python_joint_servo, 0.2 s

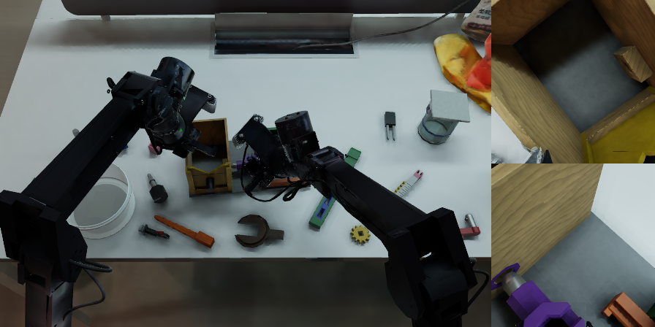R joints 27 124 93 -15 -16 -19, 479 12 52, 42 56 -72, 81 -59 1, 28. L joints -19 125 119 -67 1 8, 462 149 117, 24 -11 -96, -44 -90 0, 0. Camera -4 -5 852, 51 4 -86, 6 -100 0
right.servo_j([0.471, 2.168, 1.622, -0.267, -0.284, -0.333])
right.gripper.move(0.028)
left.servo_j([-0.323, 2.173, 2.070, -1.176, 0.018, 0.139])
left.gripper.move(0.000)

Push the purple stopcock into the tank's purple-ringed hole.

right.servo_j([0.481, 2.170, 1.625, -0.265, -0.281, -0.321])
right.gripper.move(0.000)
left.servo_j([-0.323, 2.183, 2.060, -1.160, 0.018, 0.139])
